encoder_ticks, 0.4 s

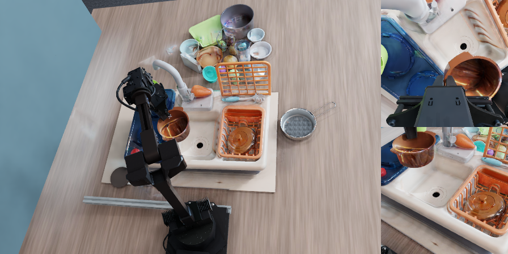R joints 23 2 10 -5 85 63, 265 94 194, -8 -9 -99, -62 -77 12, 5. Camera -206 -242 976, 47 27 -84, 12 -96 -25
2309,2069,2159,1990,3020,2761,5

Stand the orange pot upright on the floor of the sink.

2189,2060,2247,1990,2932,2790,0
